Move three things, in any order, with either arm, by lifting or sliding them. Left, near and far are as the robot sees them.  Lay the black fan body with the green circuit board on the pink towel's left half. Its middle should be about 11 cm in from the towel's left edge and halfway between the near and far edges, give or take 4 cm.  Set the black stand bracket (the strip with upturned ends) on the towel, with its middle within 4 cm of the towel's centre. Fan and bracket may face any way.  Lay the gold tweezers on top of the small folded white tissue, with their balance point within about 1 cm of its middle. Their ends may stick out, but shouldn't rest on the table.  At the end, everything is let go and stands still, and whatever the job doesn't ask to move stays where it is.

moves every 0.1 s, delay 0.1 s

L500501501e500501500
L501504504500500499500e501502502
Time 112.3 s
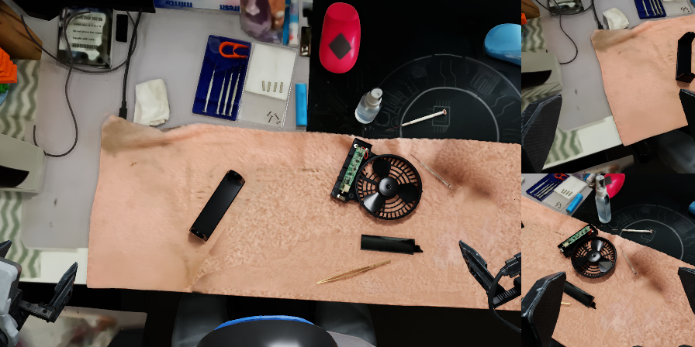C580 R569698271462558572590505543083e574691204 L433703262528560575594498467082e436698199

L502508508500499498500e501504504
L505513512500499497500e502507506
L508518516499499496500e503509508
L512522519499499496500e504511511
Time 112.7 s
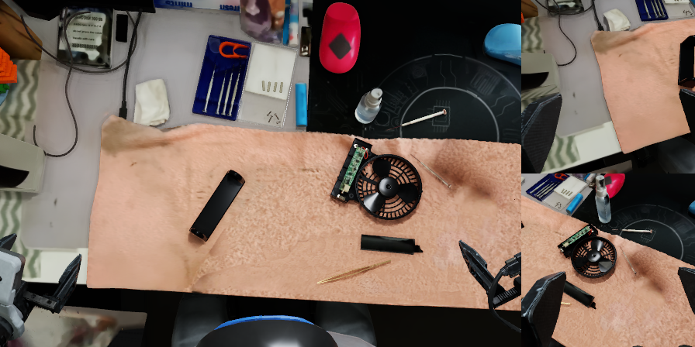C580 R569698271462558572590505543083e574691204 L433705265528559576595496468082e437700200

L516525522498500495500e505512513
L521528524497501495500e506513515
L526529526497501496500e506513517
L531530526497502497500e508513517
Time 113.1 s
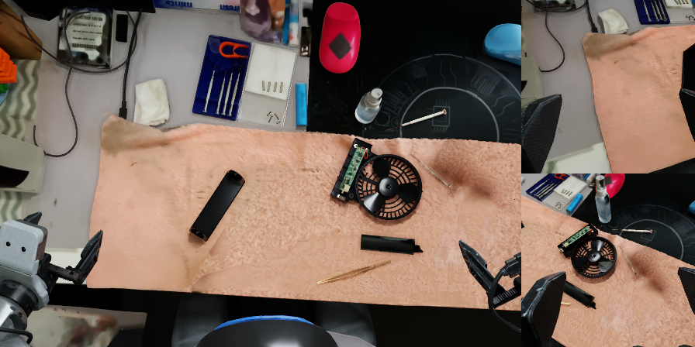C580 R569698271462558572590505543083e574691204 L439714274531558575595489469082e439705205

L537529526497503497500e509513518
L543528525497505498500e510513520
L548525524498506500500e511512521
L551522521498507501500e511511521
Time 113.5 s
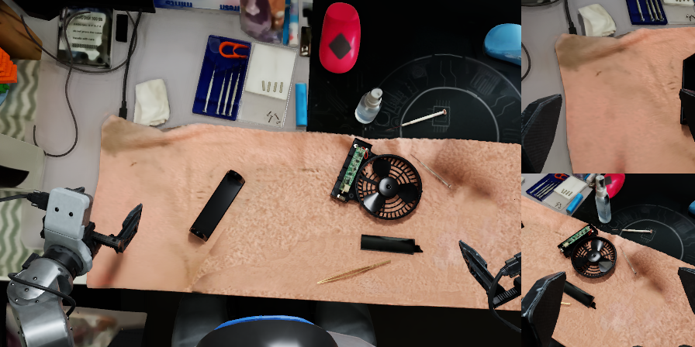C580 R569698271462558572590505543083e574691204 L450725284534560573594486468082e442710212

L553519518499508502500e511509521
L554516514500509503500e512508521
L554512511501510504500e512507520
L552507509502510504500e512506520
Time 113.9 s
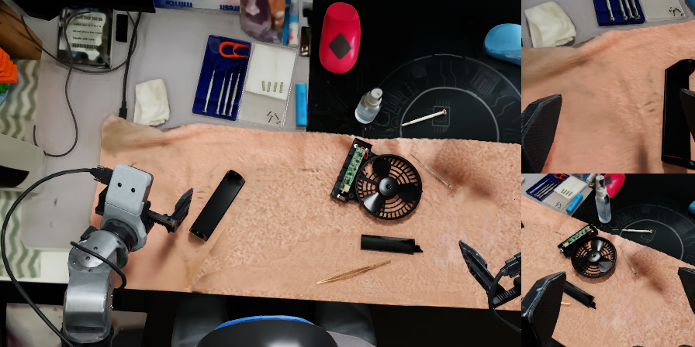C580 R569698271462558572590505543083e574691204 L467732290537562569591488461082e446713219

L548504506503509505500e511505518
L544502503503508505500e511504516
L539500501504508504500e509503514
L533498500504507503500e508502511
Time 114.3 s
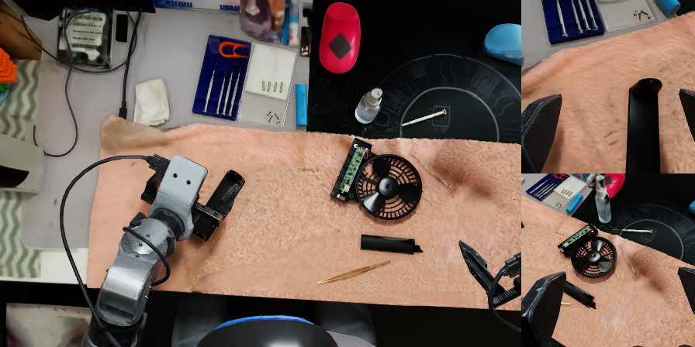C580 R569698271462558572590505543083e574691204 L482734293539563567588495453082e450715225

L526497500504506503500e506501509
L519495500503505501500e504501507
L512495500502503500500e502500504
L508495500
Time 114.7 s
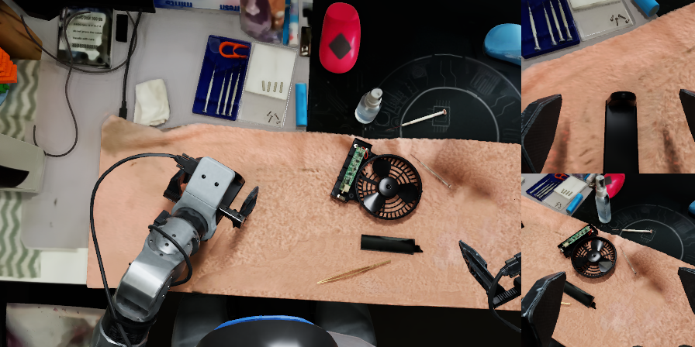C580 R569698271462558572590505543083e574691204 L489735293540564566586499449082e451715228

L507494501502502499500
L506494501502502499500
L506494501502502499500
L505494501502502499500
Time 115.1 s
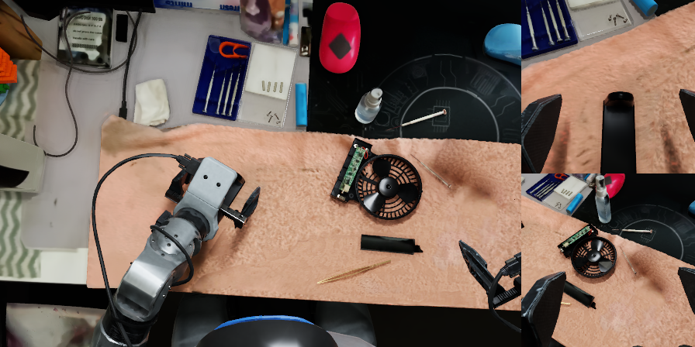C580 R569698271462558572590505543083e574691204 L489735293540564566586499448082e451715228

L505495501
L503496500
L502498500
hold
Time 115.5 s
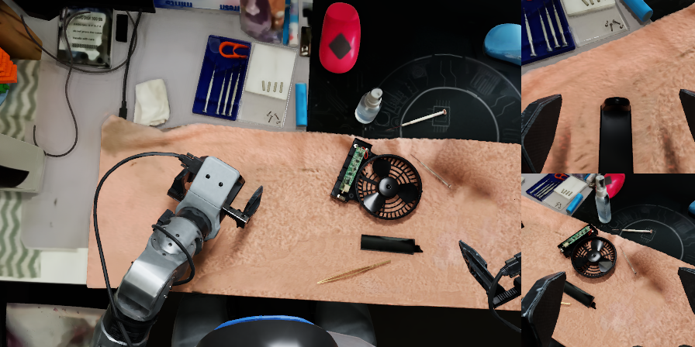C580 R569698271462558572590505543083e574691204 L490734293541563566585499447082e451715228

hold
hold
hold
L500506501500499500468
L501512502500498500468
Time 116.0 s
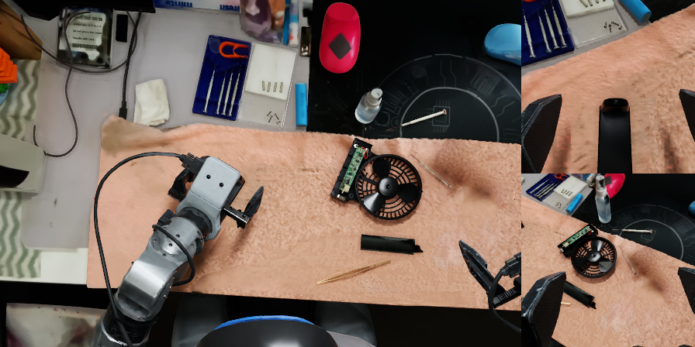C580 R569698271462558572590505543083e574691204 L491734293542562566585499447076e451715228

L500515502500498500481
L499516502
L499516501
L498517500
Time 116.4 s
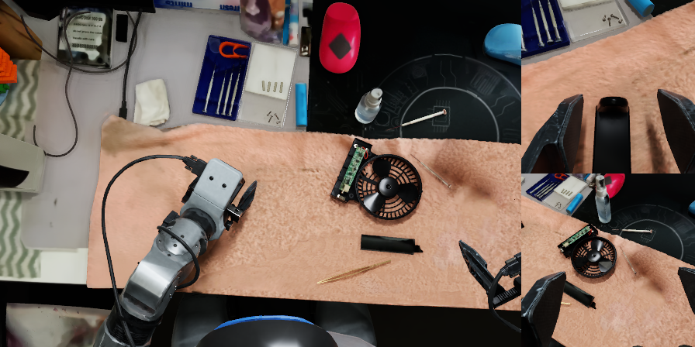C580 R569698271462558572590505543083e574691204 L491738293541562567586498448051e452715226

L498516500
L498515500
L498510500500500501460
L498506500500500501460
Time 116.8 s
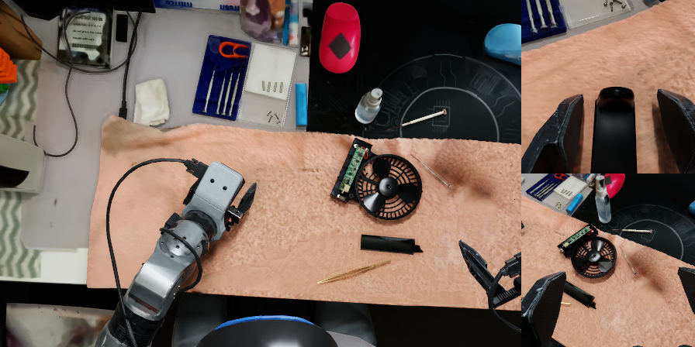C580 R569698271462558572590505543083e574691204 L491743293541562567586499449051e451715224

L498502500500500501464
L498502499500500501474
L498502499499500501474
L498502499499499501474
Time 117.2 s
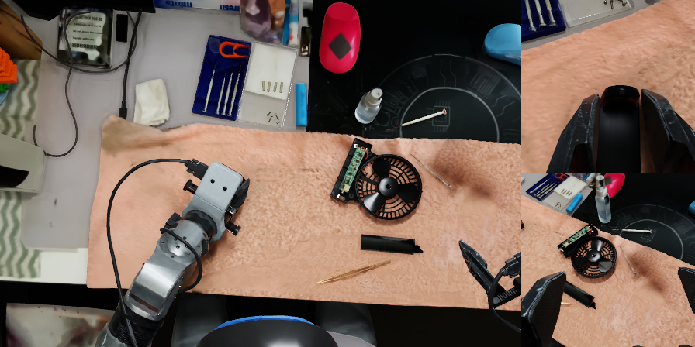C580 R569698271462558572590505543083e574691204 L491743293541562567586499448027e451715224

L498496499
L498490500
L500484500
L501481501
L501481500
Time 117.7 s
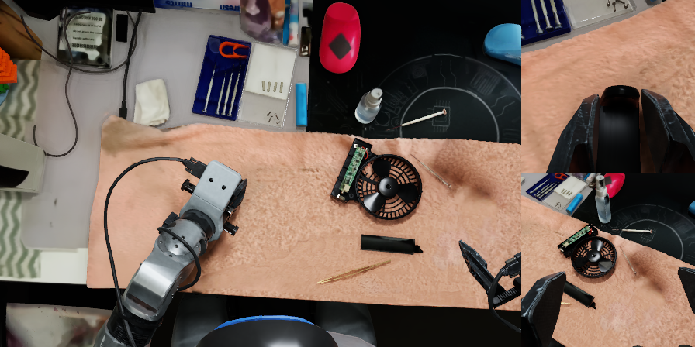C580 R569698271462558572590505543083e574691204 L490741293540563567586500449027e451715225

L501481500
L501481500
L501486500
L501492500
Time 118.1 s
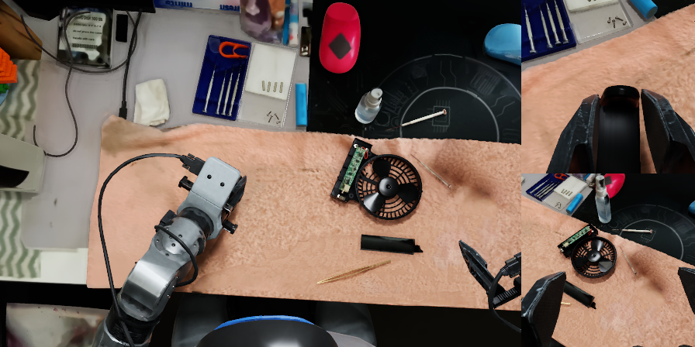C580 R569698271462558572590505543083e574691204 L490735293540563567586500449027e452715228

L501496500
L501497501
L502497501
L502497501
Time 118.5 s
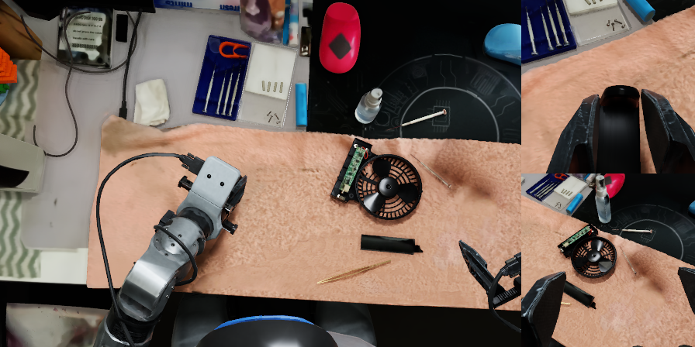C580 R569698271462558572590505543083e574691204 L490734293540563566586500449027e453715228

L502498501
L501498501
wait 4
L507498501501503499490e500499502
L524496501502511496490e500498509
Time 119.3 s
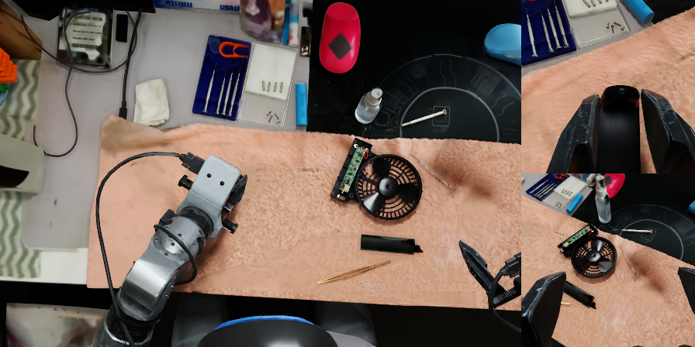C580 R569698271462558572590505543083e574691204 L491733293540563567586499449027e453715229

L547493499503521493490e502497518
L567491493503531491490e504495526
L576491484503540492490e505491533
L578495471503546494490e506488536
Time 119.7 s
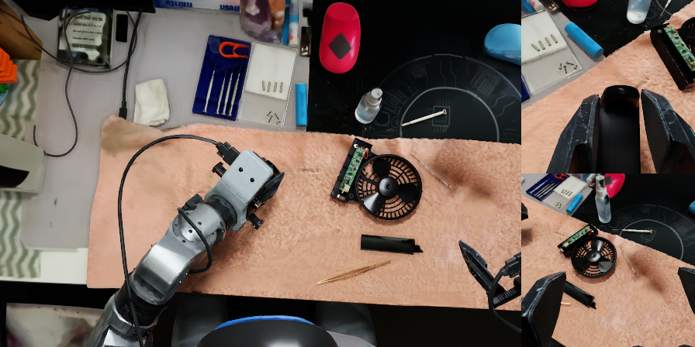C580 R569698271462558572590505543083e574691204 L508729294563554556568496427027e453714236

L569502460502549498490e507484536
L554511454502549502490e508482535
L535518454502547506490e508480532
L517523459502542509490e507479528
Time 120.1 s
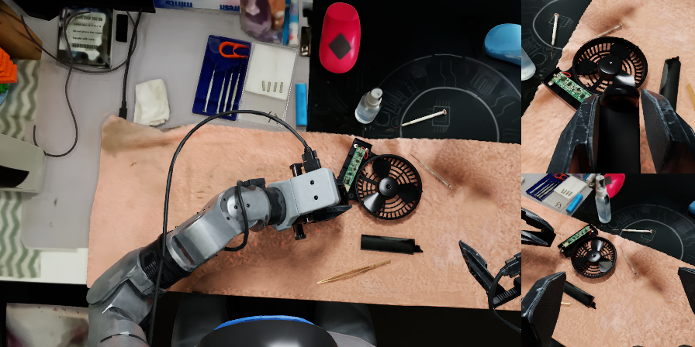C580 R569698271462558572590505543083e574691204 L530727283585550518522497403027e455709249

L503523468502535511490e506481523
L495520478502527510490e505484517
L493515488501516507490e503490510
L496507496501507503490e501495505
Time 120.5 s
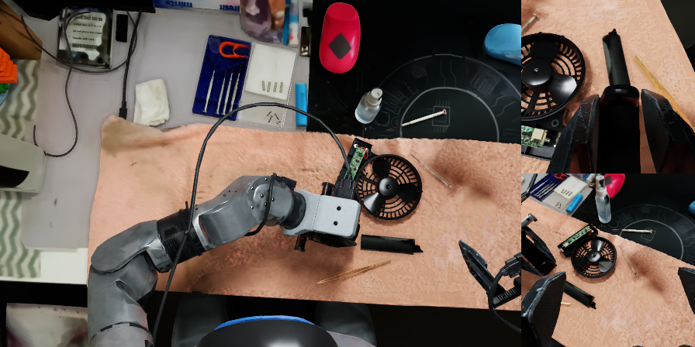C580 R569698271462558572590505543083e574691204 L534735270577560479474499403027e458702258

L498502501
L499499505
L499498506
L499498506
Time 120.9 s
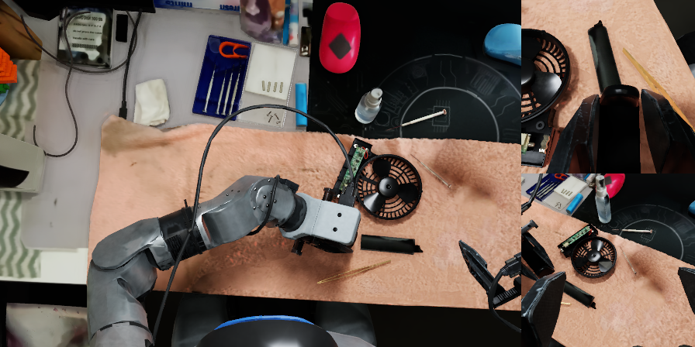C580 R569698271462558572590505543083e574691204 L533737268575562475469499405027e458701259

L499498505
L500498505
L500498504
L500499503
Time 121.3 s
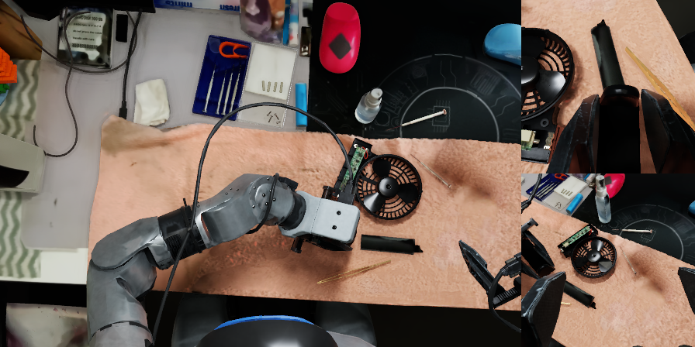C580 R569698271462558572590505543083e574691204 L533736269575562476470499405027e458701259

hold
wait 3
L501506499
L501512499
L501516499
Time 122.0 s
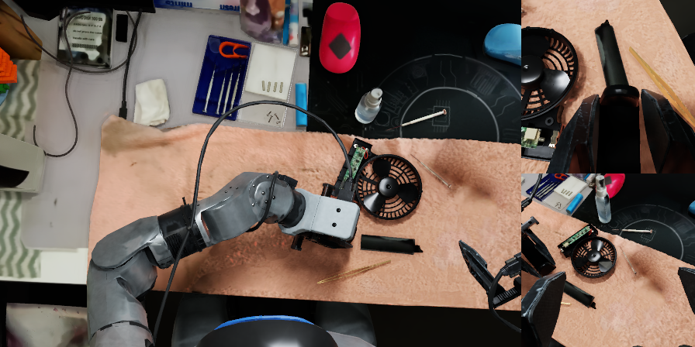C580 R569698271462558572590505543083e574691204 L533737270575561476471499404027e458701259

L500518498
L500516497
L500514497
L500513497
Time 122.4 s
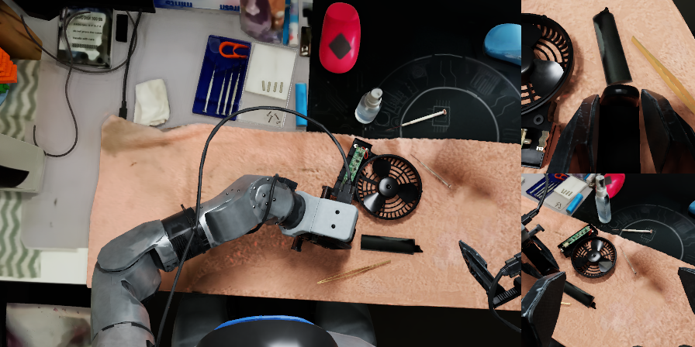C580 R569698271462558572590505543083e574691204 L533741270575561476471499404027e459702258

L500509498500501501521
L500506497500501501521
L500504497499501501516
L500502497
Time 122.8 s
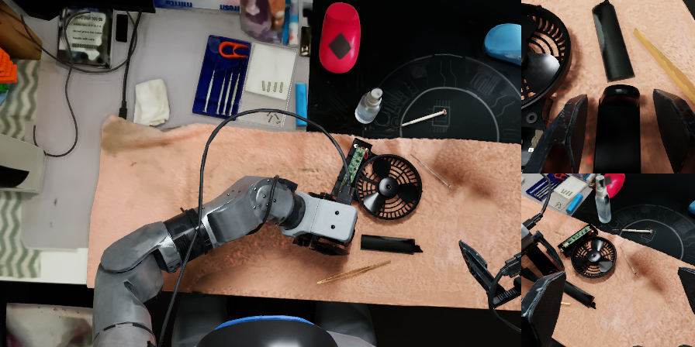C580 R569698271462558572590505543083e574691204 L533744270575562476471499404045e460703257

L499502498
L499502498
L499502498
L500495498
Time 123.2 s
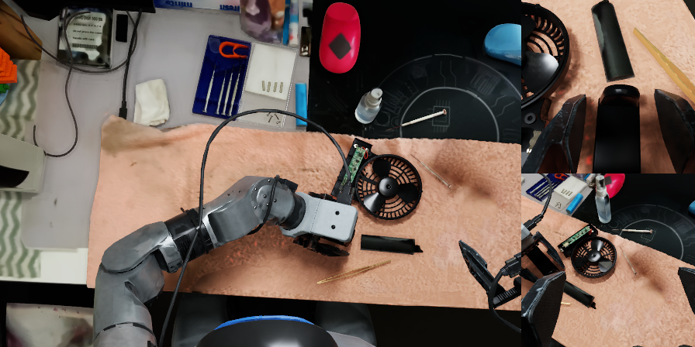C580 R569698271462558572590505543083e574691204 L533744270575562476470499405046e460703257

L500489499
L500484500
L500482501
L500483500
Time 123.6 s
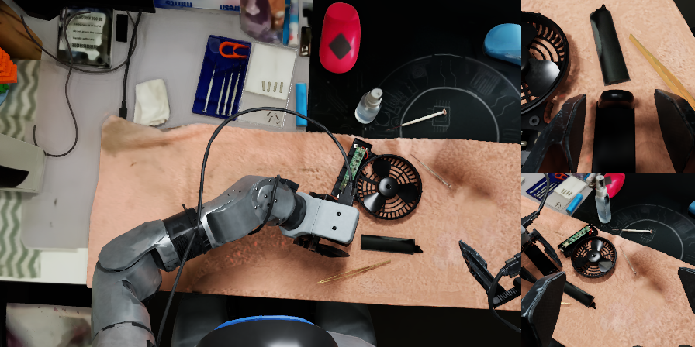C580 R569698271462558572590505543083e574691204 L533741269574562476470499405046e459702258

L501484500
L501489501
L500494501
L500498501
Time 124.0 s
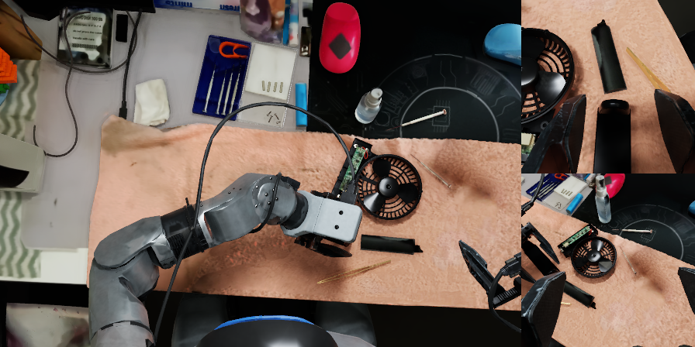C580 R569698271462558572590505543083e574691204 L533737269574562475469499405046e459701259

L500498501
L500498501
L500498501
hold
hold
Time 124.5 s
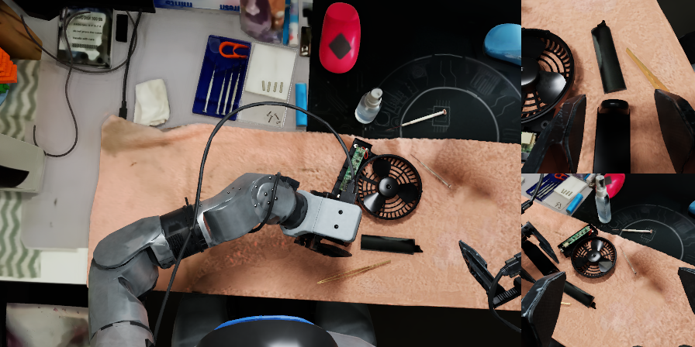C580 R569698271462558572590505543083e574691204 L533736269574562475470499405046e458701259

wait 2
L502500500500499499500e500501499
L505499499499496498500e500503497
L509498497497491497500e500506495
L512497494495487496500e501509491
L513497492494484496500e502512489
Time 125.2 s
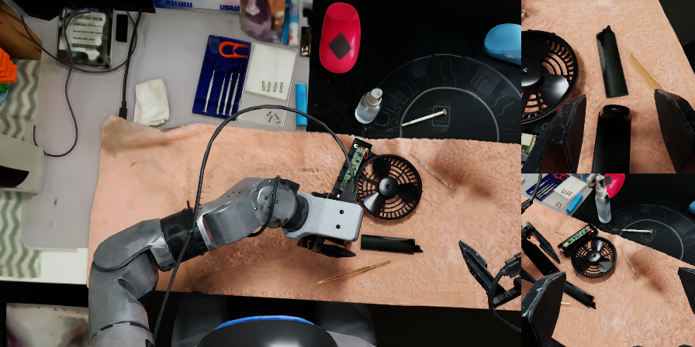C580 R569698271462558572590505543083e574691204 L534736269577561478474498403046e458701259

L512498491493482497500e502513487
L510499489493481499500e503514485
L506500487493481501500e503514483
L502501486494482502500e503514482
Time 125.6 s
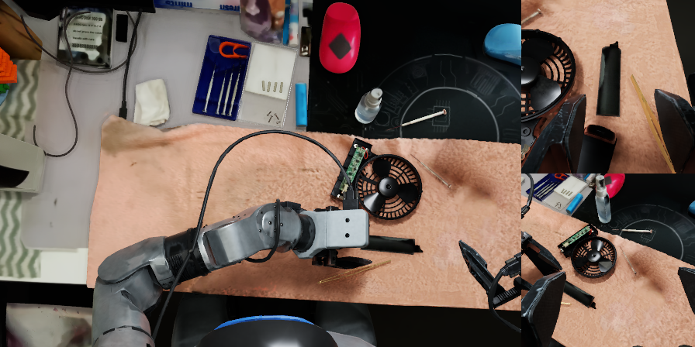C580 R569698271462558572590505543083e574691204 L539735267582557492496491400046e459706254

L498501485495483504500e503513482
L495501484496486505500e503512482
L493501483497488505500e503511483
L491502484498491505500e503510484
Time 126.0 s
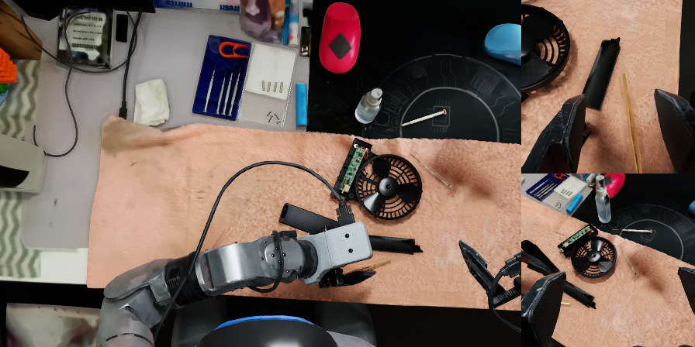C580 R569698271462558572590505543083e574691204 L538736262579560508521486403046e460711247

L492501485499493505500e503508486
L494501487500495504500e503506489
L496501490500498503500e502504492
L499501492e501502495
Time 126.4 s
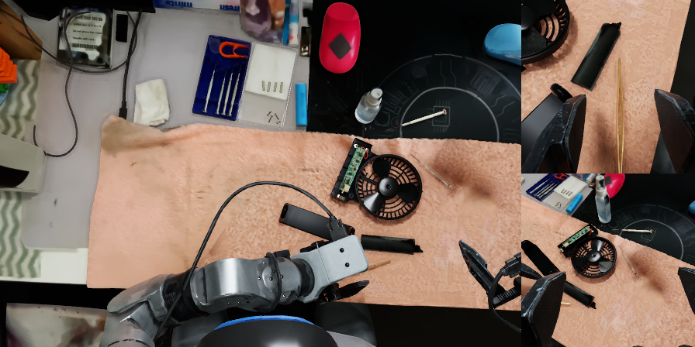C580 R569698271462558572590505543083e574691204 L535736259575565515530487406046e461713243

L501501493
L502501493
L502500493
L502501493
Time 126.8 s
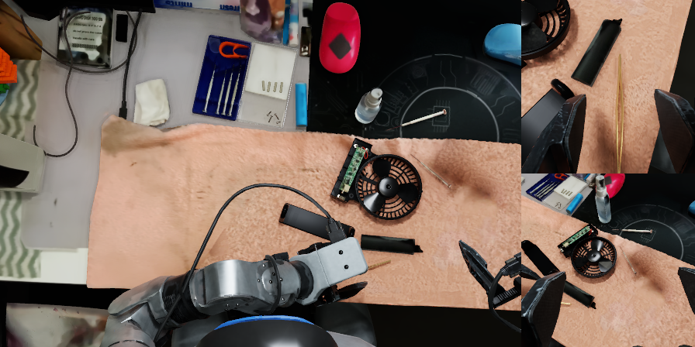C580 R569698271462558572590505543083e574691204 L534736259574566516532488406046e461713243

L501501494
L501501496
hold
hold
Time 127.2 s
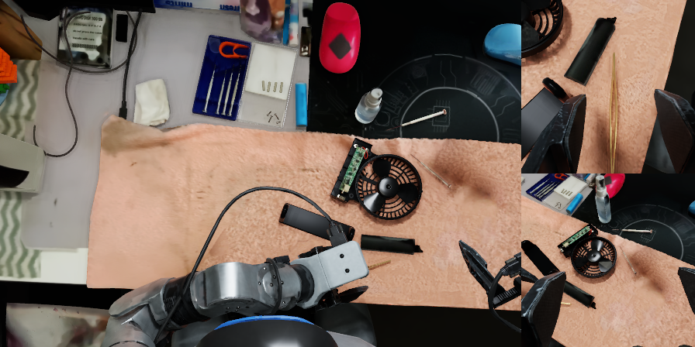C580 R569698271462558572590505543083e574691204 L535736257574566515531487406046e461714242

hold
hold
L500505500500499500478
L499512498500499500478
L499513499500499500488
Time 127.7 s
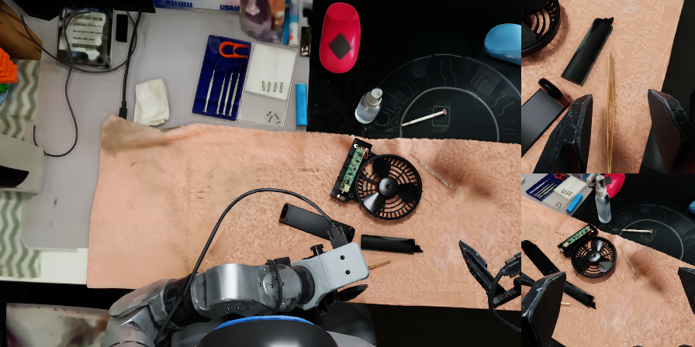C580 R569698271462558572590505543083e574691204 L535737257574565515531486406032e461714242

L498515500
L499516501
L499516501
L499513501
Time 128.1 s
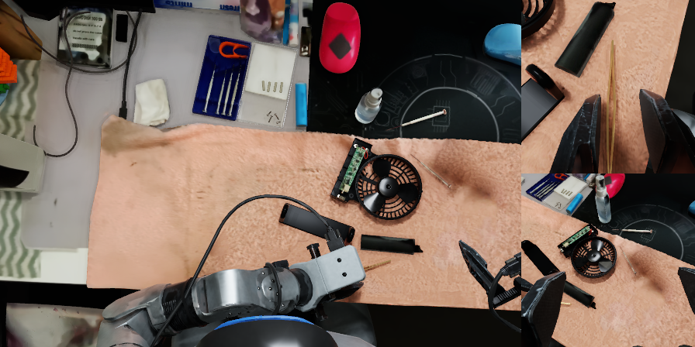C580 R569698271462558572590505543083e574691204 L535742256574565515531486406025e459714240

L499511501
L498507501500500501494
L499504501500500501494
L499502501
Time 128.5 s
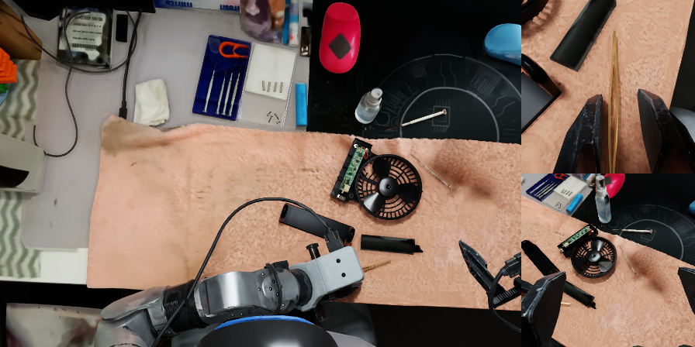C580 R569698271462558572590505543083e574691204 L535745256574565515531486406021e458714240

L498502502
L499501501
L499501501
L499502502501499500481
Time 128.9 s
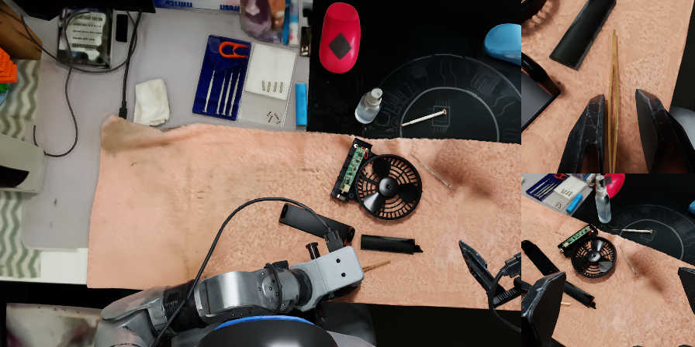C580 R569698271462558572590505543083e574691204 L535745256574565515531486406019e458714240

L499501502501499500481
L499500501501500500494
L499501500500500500495
L499501500500500500495
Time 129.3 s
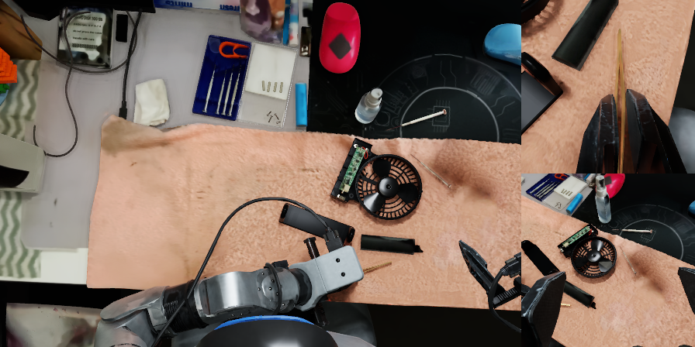C580 R569698271462558572590505543083e574691204 L535745257574565515531486406006e458714240

L499501500500500500495
L500495500
L500489500
L500483500
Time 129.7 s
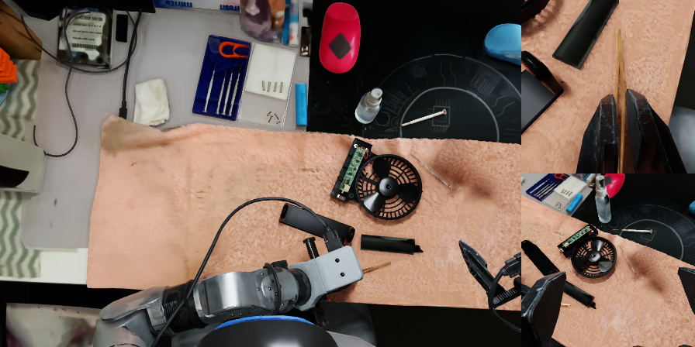C580 R569698271462558572590505543083e574691204 L534745257574566515531487406006e458714240

L502479499
L502483499
L501484499
L501483500
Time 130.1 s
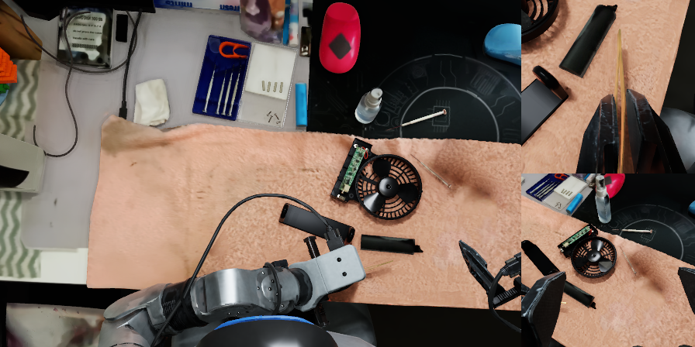C580 R569698271462558572590505543083e574691204 L534740257574566516532487406006e460714241

L502480500
L501480499
L501485499
L500492499
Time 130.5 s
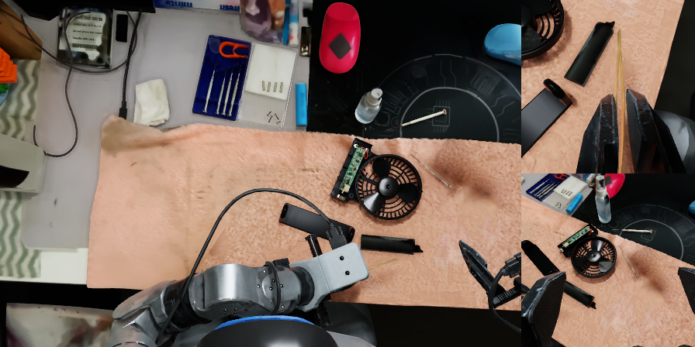C580 R569698271462558572590505543083e574691204 L534734257574565516532487406006e462714241

L501496499
L501497499
L501498499
L502497499
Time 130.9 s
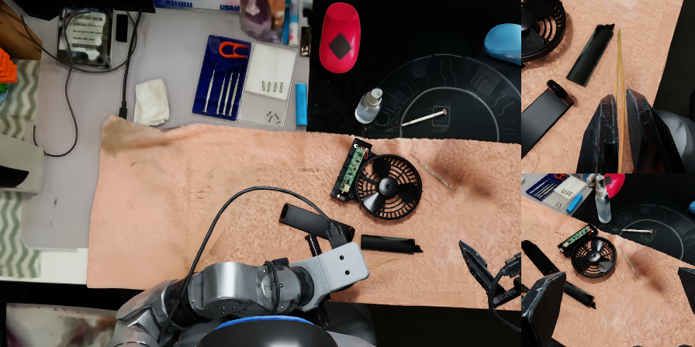C580 R569698271462558572590505543083e574691204 L534733257574566516532487406006e463714241

L502498499
L502498499
L501498499
hold
